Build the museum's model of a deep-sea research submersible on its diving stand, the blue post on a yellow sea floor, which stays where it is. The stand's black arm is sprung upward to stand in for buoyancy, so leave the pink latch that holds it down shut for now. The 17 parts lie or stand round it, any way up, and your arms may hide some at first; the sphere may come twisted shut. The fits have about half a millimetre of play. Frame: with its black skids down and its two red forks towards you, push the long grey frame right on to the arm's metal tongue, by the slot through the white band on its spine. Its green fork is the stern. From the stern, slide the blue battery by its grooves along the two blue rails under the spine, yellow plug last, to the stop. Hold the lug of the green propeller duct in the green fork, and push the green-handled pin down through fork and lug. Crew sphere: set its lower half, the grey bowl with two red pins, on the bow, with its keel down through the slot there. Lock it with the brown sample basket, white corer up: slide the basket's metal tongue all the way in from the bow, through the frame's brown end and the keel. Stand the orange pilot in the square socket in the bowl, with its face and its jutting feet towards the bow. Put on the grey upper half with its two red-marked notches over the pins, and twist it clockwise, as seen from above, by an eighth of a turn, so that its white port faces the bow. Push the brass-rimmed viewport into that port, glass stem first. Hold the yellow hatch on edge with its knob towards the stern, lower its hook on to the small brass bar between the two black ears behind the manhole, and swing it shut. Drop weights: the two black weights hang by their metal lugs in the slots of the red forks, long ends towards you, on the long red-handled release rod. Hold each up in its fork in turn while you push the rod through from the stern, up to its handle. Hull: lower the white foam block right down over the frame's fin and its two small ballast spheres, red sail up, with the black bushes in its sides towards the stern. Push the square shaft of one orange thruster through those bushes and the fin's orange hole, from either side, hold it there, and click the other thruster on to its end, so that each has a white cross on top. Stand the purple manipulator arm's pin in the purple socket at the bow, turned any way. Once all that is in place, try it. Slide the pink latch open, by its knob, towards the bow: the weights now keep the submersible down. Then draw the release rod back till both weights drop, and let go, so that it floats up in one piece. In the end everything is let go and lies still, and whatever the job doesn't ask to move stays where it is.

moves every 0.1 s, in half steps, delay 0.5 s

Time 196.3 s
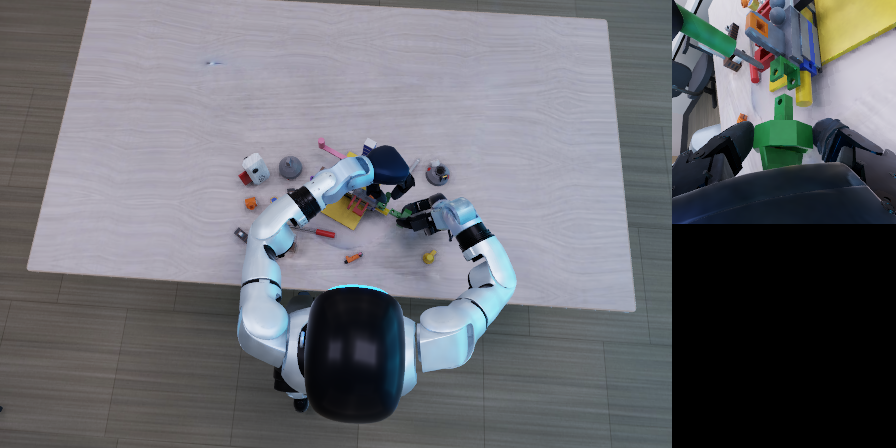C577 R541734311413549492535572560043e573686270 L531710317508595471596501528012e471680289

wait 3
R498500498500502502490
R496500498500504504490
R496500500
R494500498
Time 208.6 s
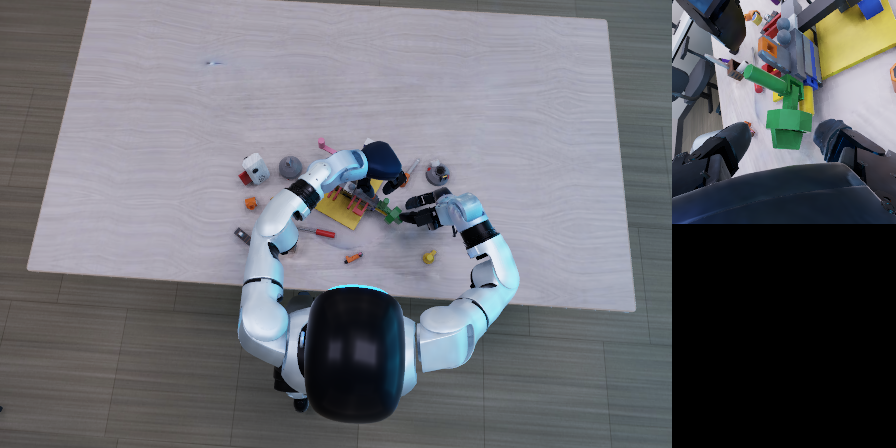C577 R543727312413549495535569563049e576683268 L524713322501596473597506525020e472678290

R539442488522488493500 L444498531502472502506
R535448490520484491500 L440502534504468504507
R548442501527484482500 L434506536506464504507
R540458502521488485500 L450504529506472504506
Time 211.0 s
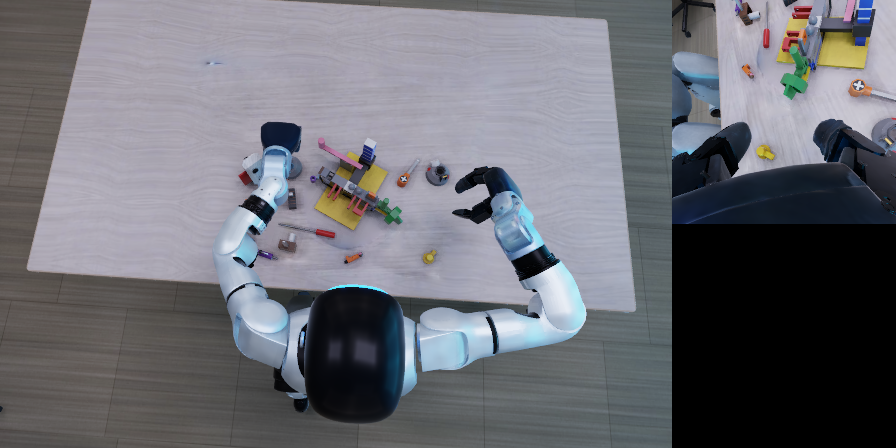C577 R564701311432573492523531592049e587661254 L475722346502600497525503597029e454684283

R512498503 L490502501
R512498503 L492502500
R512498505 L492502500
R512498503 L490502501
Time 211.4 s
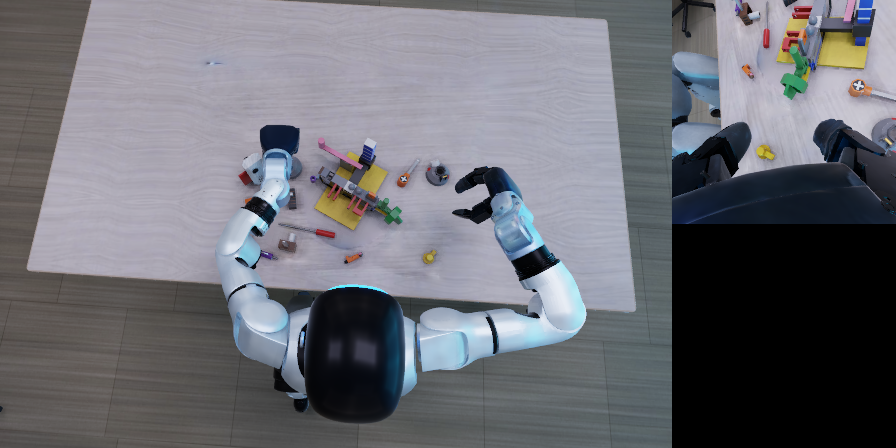C577 R564701311432573492523531592049e587661254 L474725346502600498521502598029e455685283

R512498503 L490500501
R512498503 L490500501
R514498503 L492500500
R514498503 L492500500
R512498503 L492500500
R512498503 L492500500
R512498503 L492500500
R514498503502504496500 L492502498
R514498503502504496500 L494500498
R512498503
R512498503 L496498502
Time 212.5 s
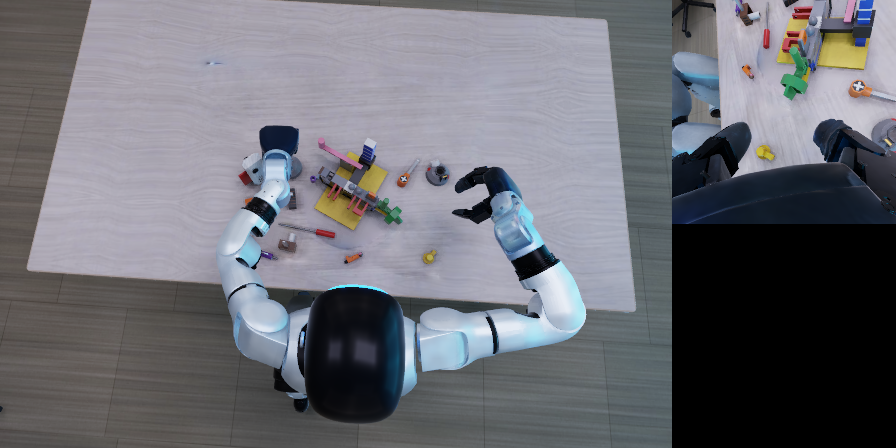C577 R564701311432573492522531592049e587661254 L474725346501600498521502598029e455685283

R512498503
R510498503
R510498503
R508498502
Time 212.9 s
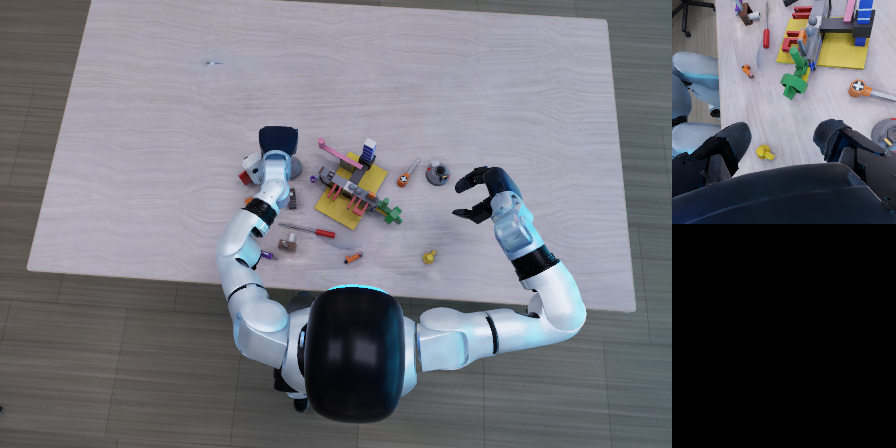C577 R564701311432573492523531592049e587661254 L473725346500600498521501598029e455685283

R506498502
R506498502
R506498502
R506498502
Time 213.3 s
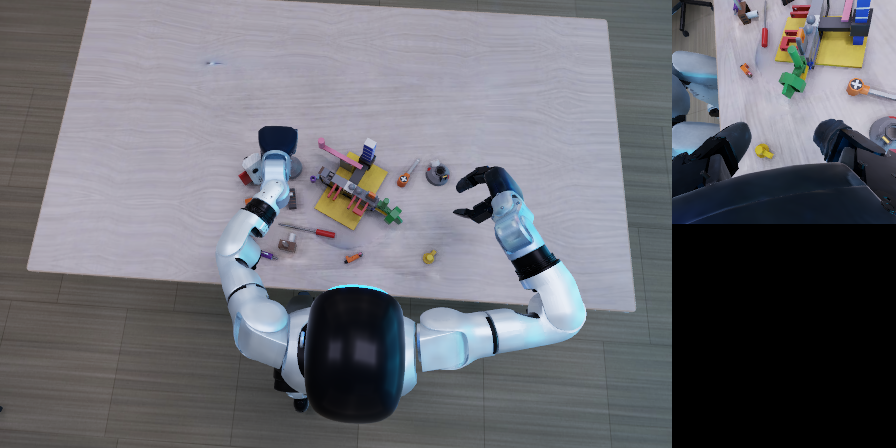C577 R565701312432573493523530592049e587661254 L473725346500600498520502598029e455685283

R506498502 L500508500
R506498502 L500516500
R506498502 L500520498
R504498502 L502522496
L502524496
L502522496
L502522496
L502520496
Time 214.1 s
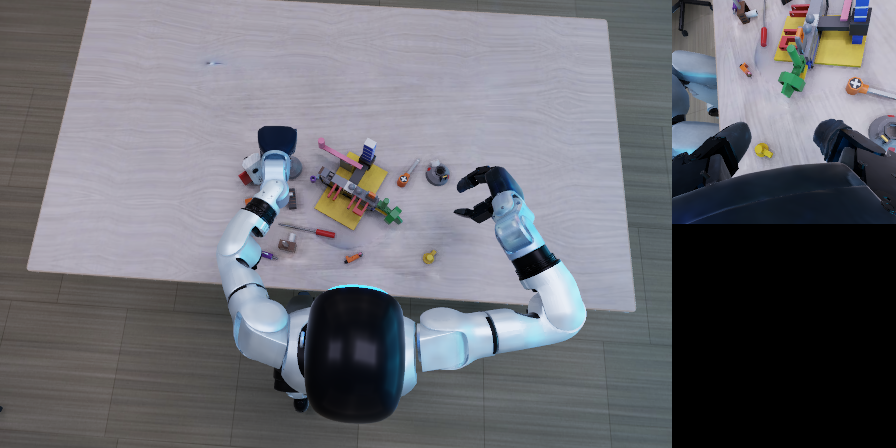C577 R565700312433574493524530592049e587661254 L473727346500600499520501598029e455686283

L502518496
L502512496
L502508494
L504506494
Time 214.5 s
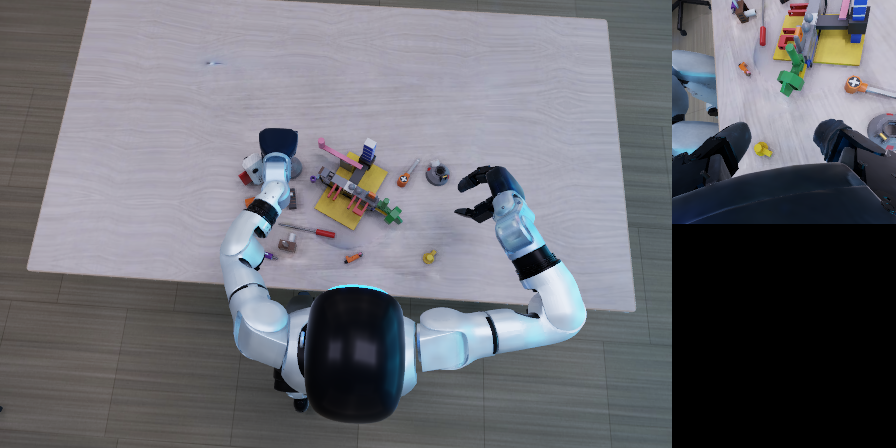C577 R566700312433574494524530592049e587661254 L473729346500600500520501598029e456687283

L504506496
L502506496
L502506496
L504506496
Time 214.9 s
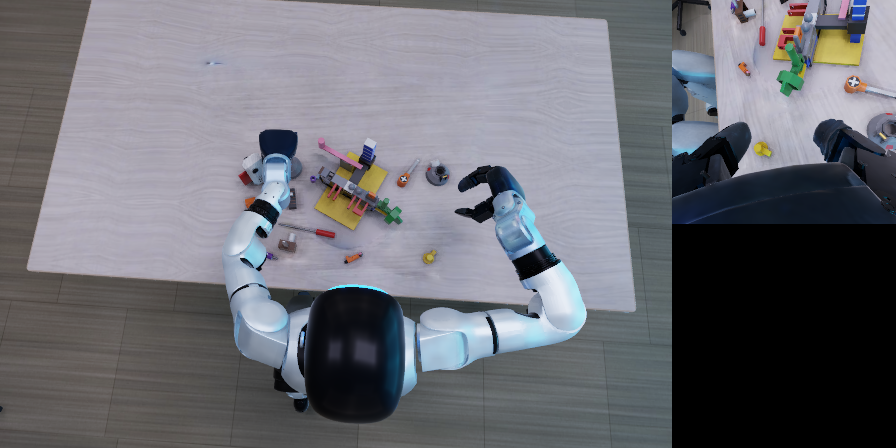C577 R566700312433574494524530592049e587661254 L472730346499600499520501598029e457687283

L504506496
L504506496
L504506496
L504506496
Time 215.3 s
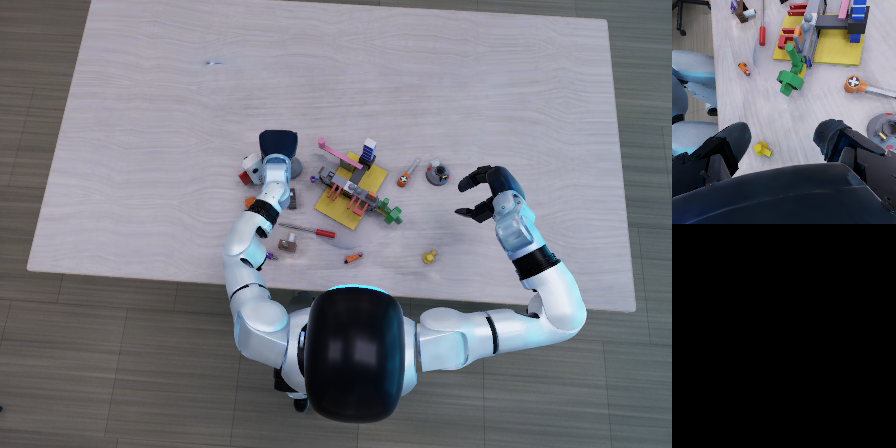C577 R566700312433574494524530592049e587661254 L473731346499600499520501598029e457687283

L502504496
L502504496
L500504498
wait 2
L502502498498498500500
L502502496
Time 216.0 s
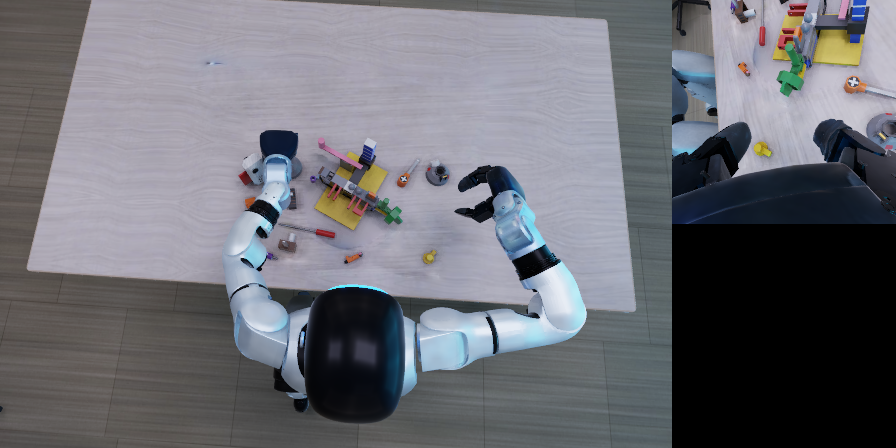C577 R566700312433574494524530592049e587661254 L473731346500600499520501598029e457687283

L502502496498498500468
L502500498498500500468
L500500498498500500479
L500502498498500500488
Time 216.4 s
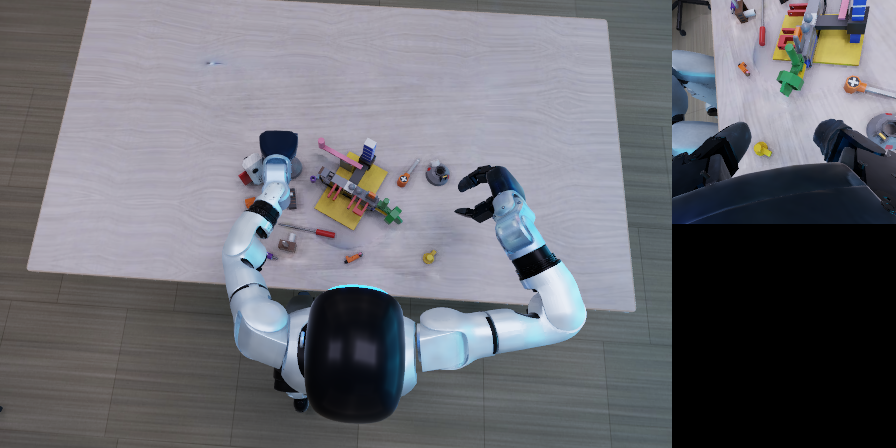C577 R566700312433574494524530592049e587661254 L473731346500600499520501598029e457687283

L500502498498500500488
L502502498498500500488
L502500498
L500500498
